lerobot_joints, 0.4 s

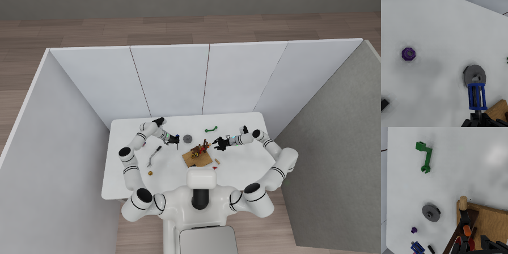R joints 42 71 -139 -64 131 49 50, 396 -153 147, 18 64 -75, -80 -34 -49, 24. L joints -61 -91 -50 -42 -101 59 164, 447 99 109, 11 -44 -89, 6 -89 45, 9. Camera -120 43 1356, 48 -3 -88, -4 -100 1
{"right_j1.pos": 41.6, "right_j2.pos": 71.0, "right_j3.pos": -138.8, "right_j4.pos": -64.2, "right_j5.pos": 130.6, "right_j6.pos": 49.5, "right_j7.pos": 50.1, "right_grip.pos": 39, "left_j1.pos": -61.1, "left_j2.pos": -90.8, "left_j3.pos": -49.6, "left_j4.pos": -41.8, "left_j5.pos": -101.1, "left_j6.pos": 59.3, "left_j7.pos": 163.7, "left_grip.pos": 15}

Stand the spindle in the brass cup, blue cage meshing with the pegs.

{"right_j1.pos": 41.6, "right_j2.pos": 71.0, "right_j3.pos": -138.8, "right_j4.pos": -64.2, "right_j5.pos": 130.6, "right_j6.pos": 49.5, "right_j7.pos": 50.1, "right_grip.pos": 39, "left_j1.pos": -57.7, "left_j2.pos": -92.5, "left_j3.pos": -54.6, "left_j4.pos": -35.2, "left_j5.pos": -108.8, "left_j6.pos": 63.5, "left_j7.pos": 160.7, "left_grip.pos": 0}
